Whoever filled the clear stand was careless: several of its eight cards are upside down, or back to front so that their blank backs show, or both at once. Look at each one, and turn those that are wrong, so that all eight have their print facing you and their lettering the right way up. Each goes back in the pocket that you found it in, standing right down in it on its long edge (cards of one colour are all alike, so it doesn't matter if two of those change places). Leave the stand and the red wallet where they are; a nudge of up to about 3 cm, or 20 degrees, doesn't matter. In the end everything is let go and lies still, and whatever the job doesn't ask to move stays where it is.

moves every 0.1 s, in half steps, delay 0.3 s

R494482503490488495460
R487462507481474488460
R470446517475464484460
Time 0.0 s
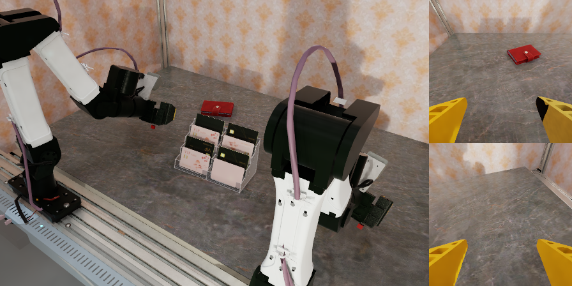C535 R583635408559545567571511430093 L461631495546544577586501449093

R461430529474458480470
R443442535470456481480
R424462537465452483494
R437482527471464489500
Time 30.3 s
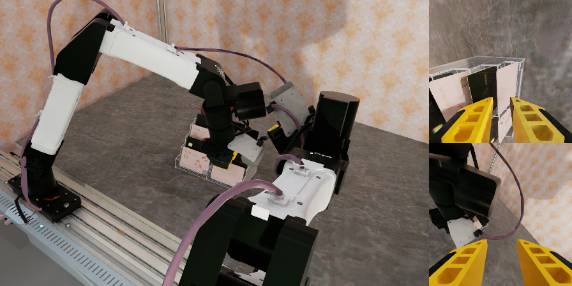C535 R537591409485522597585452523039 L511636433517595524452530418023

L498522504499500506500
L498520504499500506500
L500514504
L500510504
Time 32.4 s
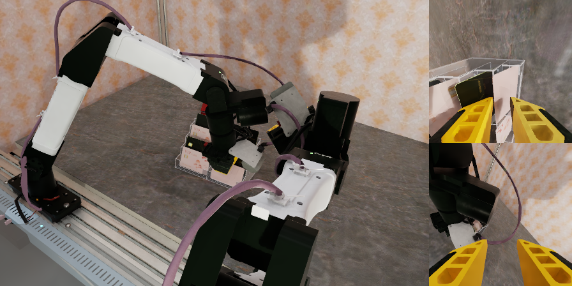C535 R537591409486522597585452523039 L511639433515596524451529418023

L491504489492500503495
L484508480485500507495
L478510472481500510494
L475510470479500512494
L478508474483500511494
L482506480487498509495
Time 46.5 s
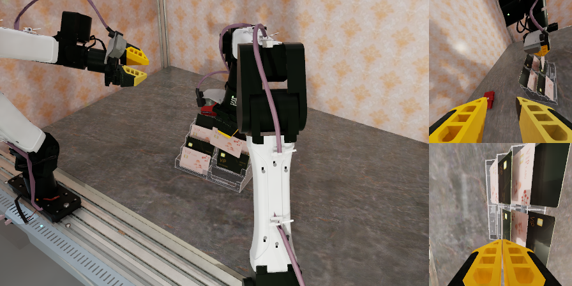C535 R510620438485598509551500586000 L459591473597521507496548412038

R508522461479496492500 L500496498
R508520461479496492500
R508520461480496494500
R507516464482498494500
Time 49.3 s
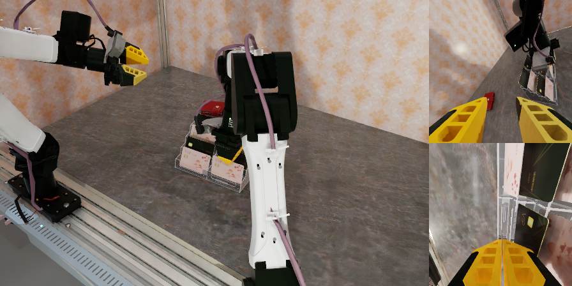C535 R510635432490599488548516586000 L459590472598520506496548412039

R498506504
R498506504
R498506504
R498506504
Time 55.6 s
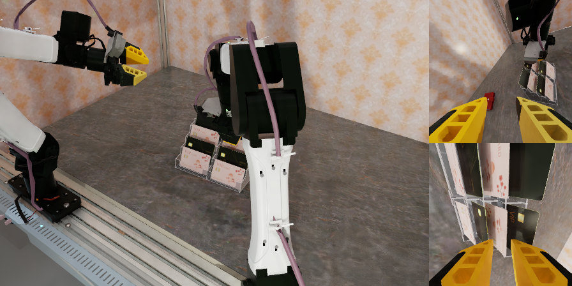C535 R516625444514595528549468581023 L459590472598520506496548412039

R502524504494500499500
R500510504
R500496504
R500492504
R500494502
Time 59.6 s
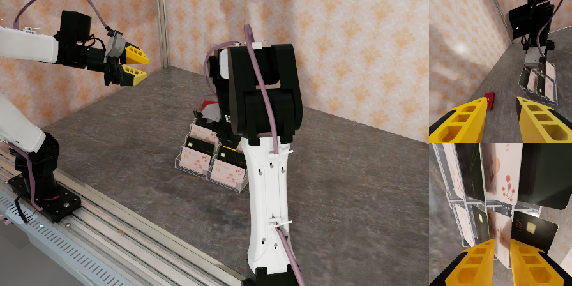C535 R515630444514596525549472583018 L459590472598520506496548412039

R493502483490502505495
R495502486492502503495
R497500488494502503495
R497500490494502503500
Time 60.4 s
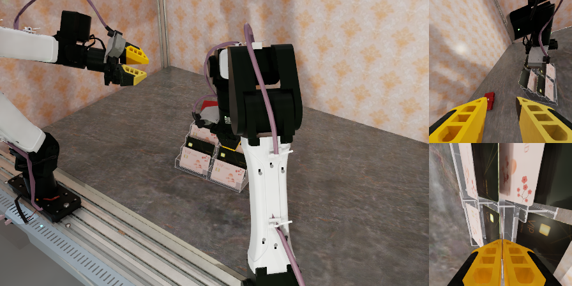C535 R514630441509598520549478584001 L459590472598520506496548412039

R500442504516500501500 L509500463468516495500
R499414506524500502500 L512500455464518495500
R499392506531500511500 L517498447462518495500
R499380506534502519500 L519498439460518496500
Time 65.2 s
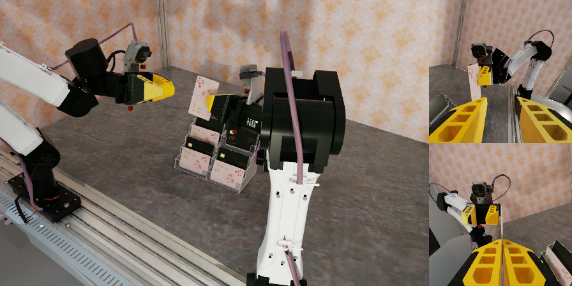C535 R498589429415489551545537582001 L478583426589488456455465418039

hold
hold
hold
hold
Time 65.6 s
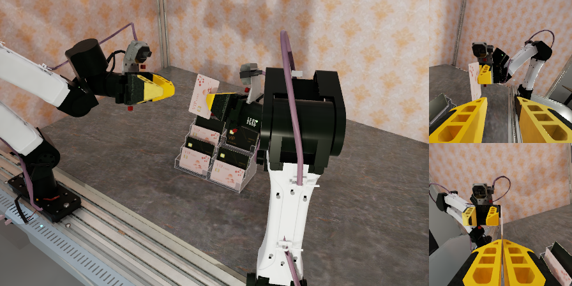C535 R498588429415489552545536582001 L478583426589488456455465418039

hold
L509510517500500498500
L517518532498498496500
L528526545
L530522549501498494500
L517500534505500490500
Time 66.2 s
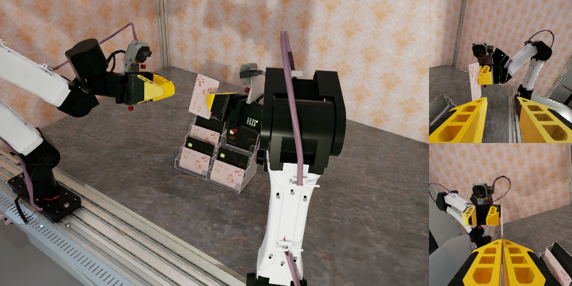C535 R498588429415489552545535582001 L478584426589488456455465418039

L520482522509502487500
L524476518511502485500
L531480511509502489500
L532486501505502494500
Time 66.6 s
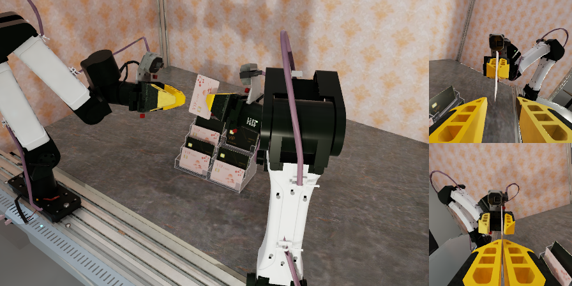C535 R498588429415489552545536582001 L483591432590489459458460419039

L528482497505500494500
L528484499505498494500
L530490505
L530492507
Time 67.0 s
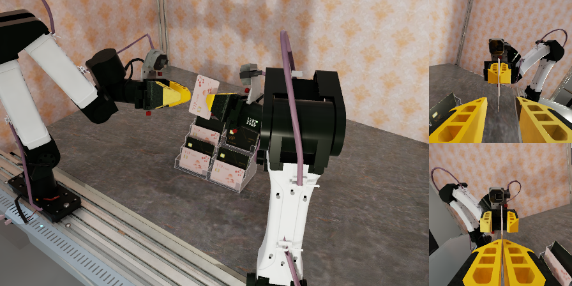C535 R498588429415489552545536582001 L486590433589486457455463419039

L532496507
L531498509
L525500510
L521502514
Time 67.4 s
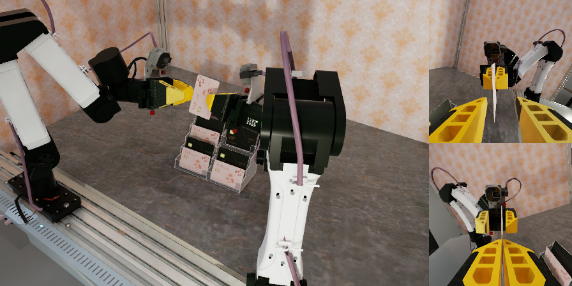C535 R498588429415489552545536582001 L488588431589485456454465418039

L517500514
L517500512
L515500511
L515498511
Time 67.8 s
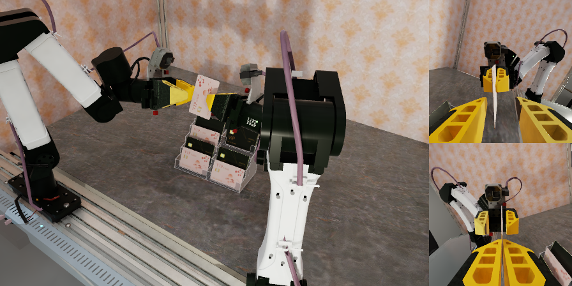C535 R498588429415489552545536582001 L490588430589485457454465418039

L511500509
L507502507
L504502502
hold
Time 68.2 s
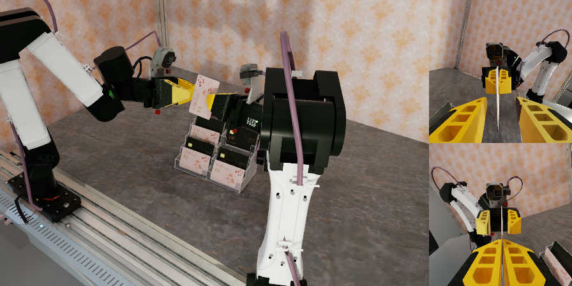C535 R498588429415489552545536582001 L491587431589485458455466418039

hold
hold
hold
L500498498500502500461
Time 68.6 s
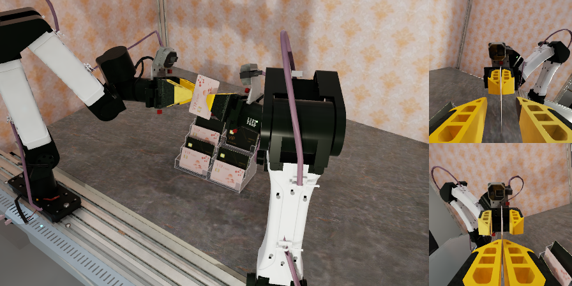C535 R498588429415489552545536582001 L492588432590486458456465417039

L498500500500502500461
L498500498500502500483
hold
hold
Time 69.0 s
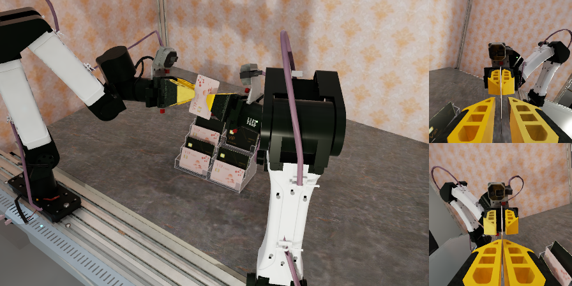C535 R498588429415489552545536582001 L492588432590486458456465417008

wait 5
R502500498500500500540
R506502497500500500540
R523498492502504498522 L502502500511504511500
R539492487506510497500 L504504502520506524500
R549480488513520489500 L512506505529510533500
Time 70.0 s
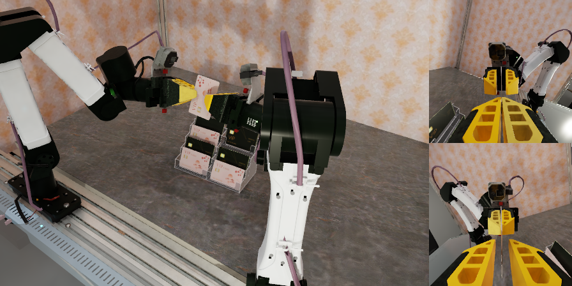C535 R498588429415489552545536582028 L492588432590486458456465418000

R549472490520526482500 L511510507533510537500
R545472494522532476500 L515538513532510547500
R550482500520538474500 L515562515527510555500
R554498503514542473500 L515568515529510557500
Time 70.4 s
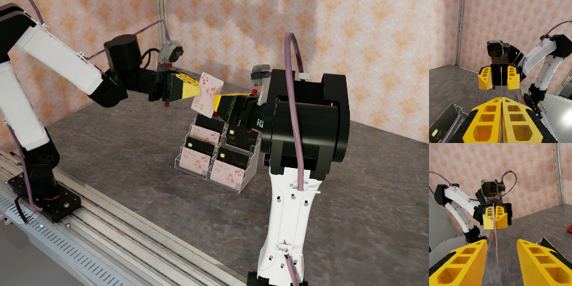C535 R505587428419490558553533578039 L495585432589496454455471416000

R558506501511544471500 L517576518529512557500
R558512497509542469500 L517584516529510559500
R557514495507542464500 L515584513531510559500
R557522491505540462500 L513578509531512557500
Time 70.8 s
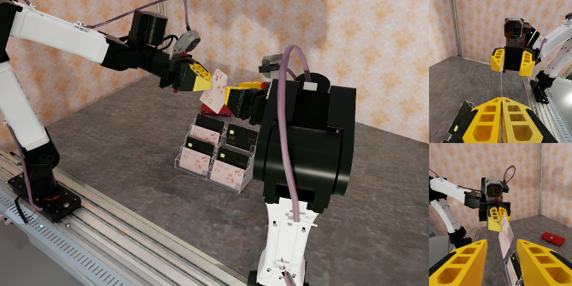C535 R512581426429491570569515571039 L501585436585520451455479413000

R555528487501540462500 L513570509533512555500
R554532481500538460500 L509570513533512555500
R552534477498538460500 L505568512533512555500
R551538472496536457500 L501566510533512555500
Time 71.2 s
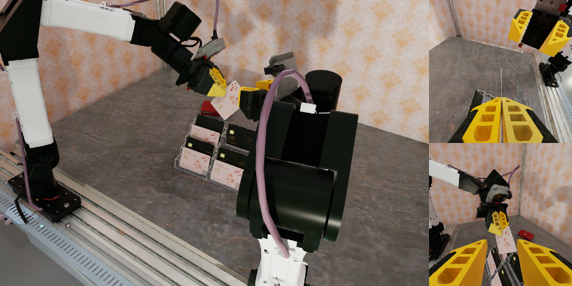C535 R520580423444496583583498556039 L509593440576546453456483412000

R549542470492534455500 L497564510533512555500
R547548466488532455500 L489560509533512557500
R545550464486530455500 L483558509533512557500
R532546475487520467500 L472548503524510546500
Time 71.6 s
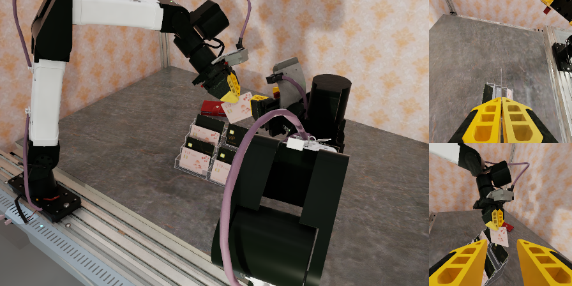C535 R527581418460503592590480539039 L516599444562567460454489412000

R528544478487516471500 L462544499520508544500
R524542480486514473500 L460540498518508542500
R522536476488514475500 L468532499517508538500
R518528478492510477500 L470532497515508533500
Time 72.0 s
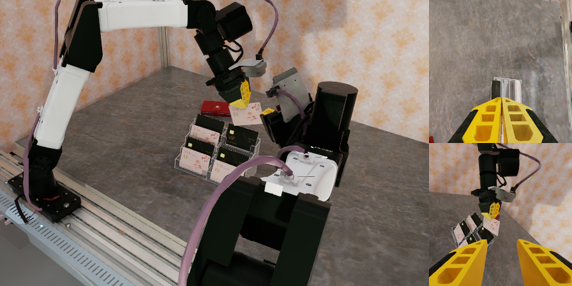C535 R533585413475513596589463528039 L519605446547583469451495413000

R513520487493506483500 L466534495507506531500
R506516497495502491500 L464534495504504526500
R502512500496500496500 L468534495500502524500
R502506502 L472534494500502522500
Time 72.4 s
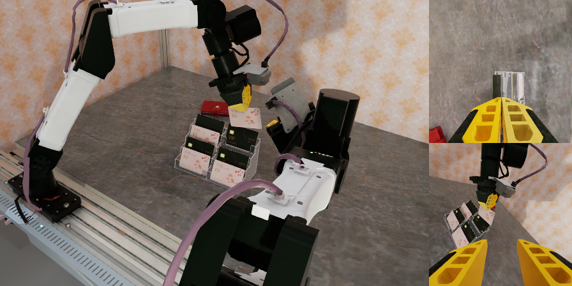C535 R536589409483519597586454524039 L519607447537589475449497414000

R500504502 L477536492498502520500
L479532492498502518500
L479524490499504516500
L479518490499502516500
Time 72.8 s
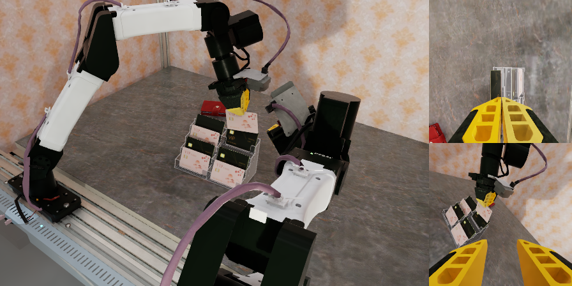C535 R537591409485521597585453524039 L518610447532592476449496414000

L479518490499502514500
L479514492499502514500
L477514492499502514500
L479512492499502512500
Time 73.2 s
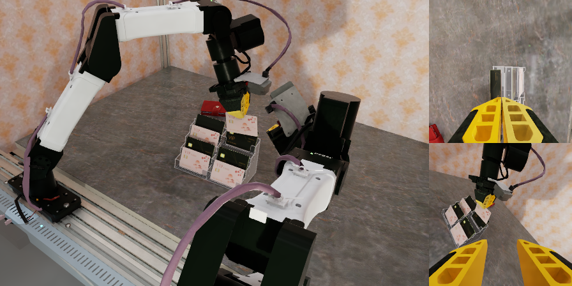C535 R537591409485521597585452524039 L518612447531592476449495414000

L484510495499502508500
L490506495
L494504497
L496504498
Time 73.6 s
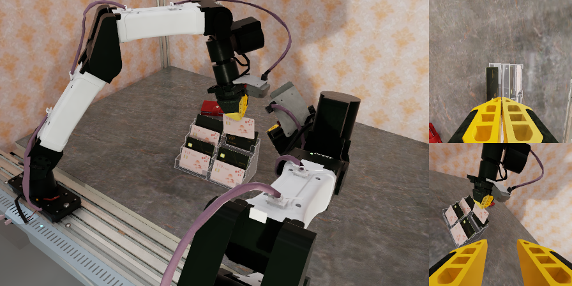C535 R537591409485521597585452524039 L516613446527593476449493414000

L498504500
L498504500
hold
hold
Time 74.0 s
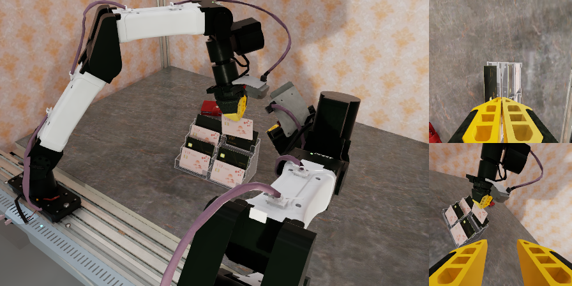C535 R537591409485521597585452524039 L516613446526594476449492414000

hold
hold
hold
L503510494498502502500
L503522488497502506500
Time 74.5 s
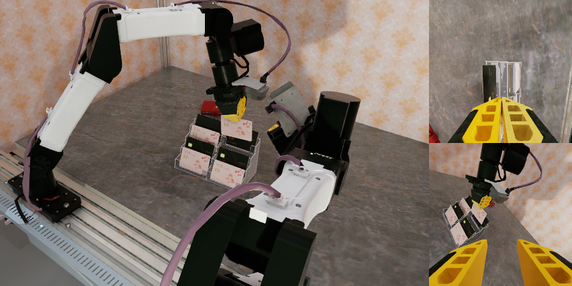C535 R537591409485521597585452524039 L515614446525594476449491414000

L505536490495502510500
L505550490495502512500
L504538496495500510500
L503528494495500508500
L501522492497500506500
L501520492497500506500
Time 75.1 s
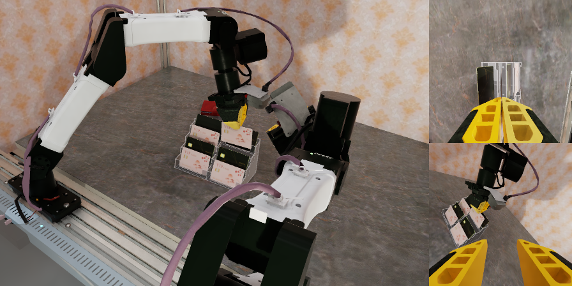C535 R537591409485521597585452524039 L516619445520594474448488415000

L499522490497500508500
L497524488495498508500
L495524488495498508500
L495518490497498508500
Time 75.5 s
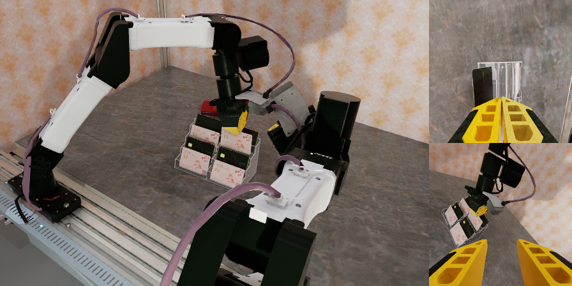C535 R537590409485521597584452524039 L516622444518595473448485416000

L501516492497498506500
L503518494497496506500
L502514496497496506500
L502510498
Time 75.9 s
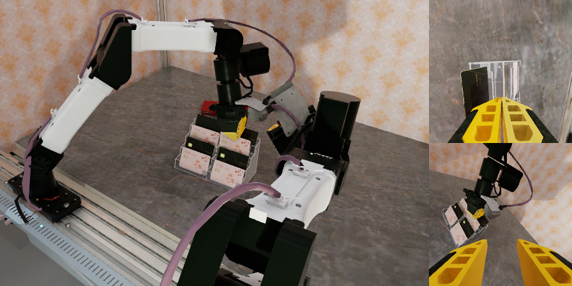C535 R537590409485521597584452524039 L515625443514595472448483416000

L502504498
hold
hold
hold
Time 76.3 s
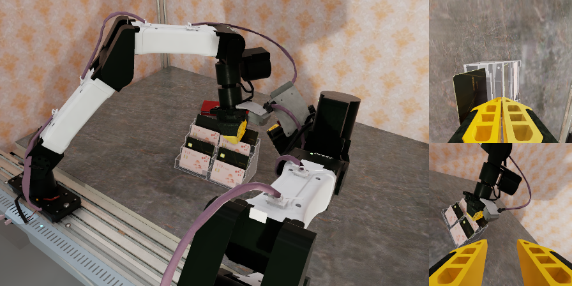C535 R537590409485521597584452524039 L515628442512595471448481417000

L502498498
L502496498
L502496500
L502496500
hold
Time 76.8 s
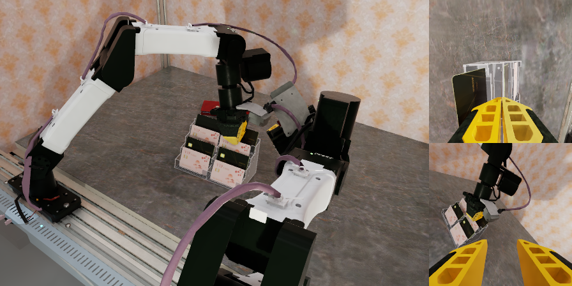C535 R537590409485521597584452524039 L515628442512595471450480416000

hold
hold
hold
hold
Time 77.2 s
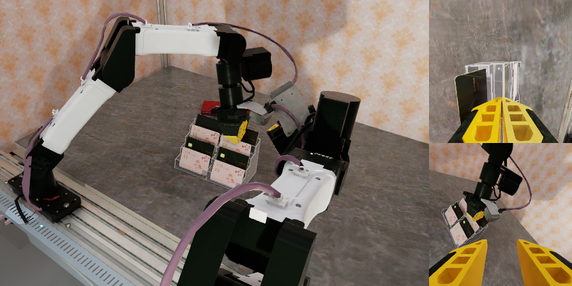C535 R537590409485521597584452524039 L515627442512595471450480416000

L500494500500500498514
L500490500500500496508
L502476502503500492505
L502464502503500490500
L505446507505500484500
L507428511506500478500
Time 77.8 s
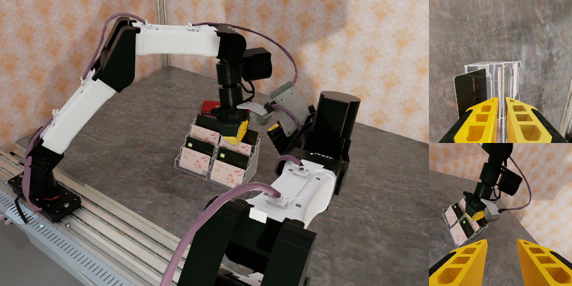C535 R537590409485521597584452524039 L515627442512595471450480416008

L509416513508500477500
L509408513508502473500
L490404527524500478500
L466408545539500485500
L446424565545498490500
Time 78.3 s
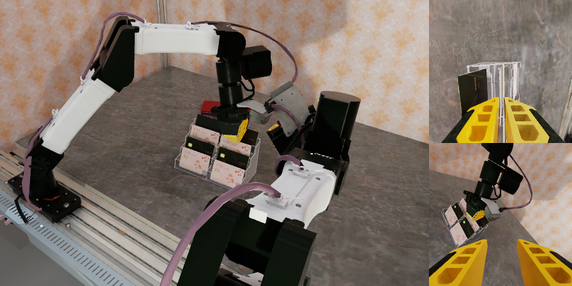C535 R537590409485521597584452524039 L516626442514595472450482415007

L433444576547498494500
L436462583543498494500
L455468578537500491500
L467470573537500489500
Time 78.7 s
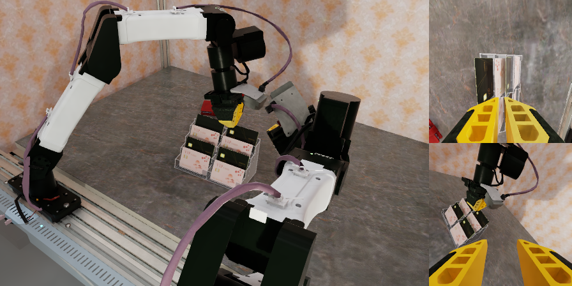C535 R537590409485521597584452524039 L511616446517597484450494414007

L474470564539500489500
L473470558539500489500
L477466556537500489500
L486464549531500487500
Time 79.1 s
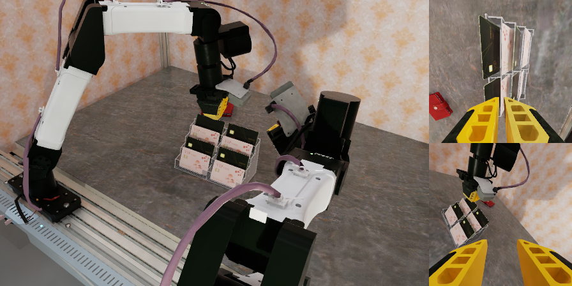C535 R537590409485521597584452524039 L503616454513599497450504413007

L494472542523500488500
L497480534517500489500
L499486530515500491500
L498490528513500493500
